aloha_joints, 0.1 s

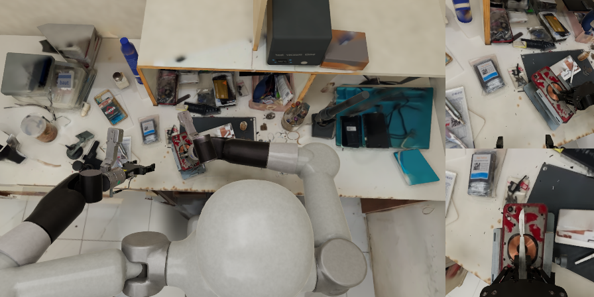R joints 75 -1 -92 -80 141 25 -63, 378 191 87, 22 32 -92, 42 -88 -21, 10. L joints -22 119 55 -128 -108 18 -6, 309 343 149, 48 -31 -82, -20 -95 24, 69. Camera 54 47 1168, 31 1 -95, 4 -100 0
[-0.382, 2.073, 0.956, -2.240, -1.883, 0.310, -0.102, 1.00, 1.317, -0.013, -1.603, -1.388, 2.458, 0.439, -1.092, 0.15]

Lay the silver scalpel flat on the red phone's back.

[-0.382, 2.073, 0.956, -2.240, -1.883, 0.310, -0.102, 1.00, 1.316, -0.013, -1.602, -1.388, 2.457, 0.440, -1.092, 0.09]
